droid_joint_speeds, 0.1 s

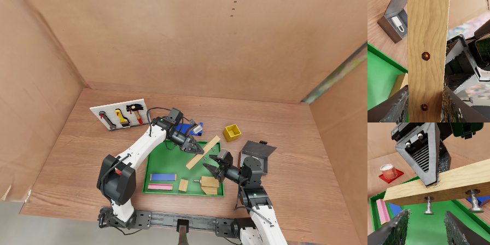R joints 7 54 29 -4 -48 -17, 255 -90 205, 48 82 -32, 84 -53 -9, 40. L joints -25 108 89 -55 68 16, 293 -52 215, -30 -89 -35, -58 -12 81, 39. Camera 62 10 881, 48 3 -87, 8 -100 1

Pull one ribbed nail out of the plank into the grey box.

[0.12, 0.06, -0.02, 0.09, 0.11, 0.08, 0.59, -0.01, 0.01, 0.01, 0.02, 0.00, -0.02, 1.00]
